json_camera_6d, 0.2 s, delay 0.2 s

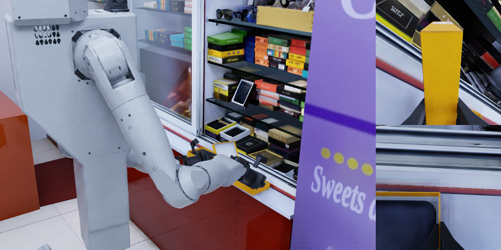R 312 251 1792, 63 43 65, 60 27 -76, 2. L 133 150 1916, 92 -13 38, 30 -40 -87, 26. Base. Camera 883, 0 -94 -34
{"right": {"position": [0.312, 0.251, 1.792], "rotation": [0.504, -0.859, 0.087, 0.596, 0.272, -0.755], "gripper": 0.002}, "left": {"position": [0.133, 0.150, 1.916], "rotation": [-0.264, -0.907, 0.328, 0.299, -0.401, -0.866], "gripper": 0.026}, "base": [0.000, 0.000, 0.000]}

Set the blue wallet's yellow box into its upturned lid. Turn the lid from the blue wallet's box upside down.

{"right": {"position": [0.310, 0.253, 1.793], "rotation": [0.510, -0.855, 0.096, 0.595, 0.270, -0.757], "gripper": 0.000}, "left": {"position": [0.131, 0.148, 1.923], "rotation": [-0.433, -0.562, 0.705, 0.121, -0.811, -0.573], "gripper": 0.023}, "base": [0.000, 0.000, 0.000]}
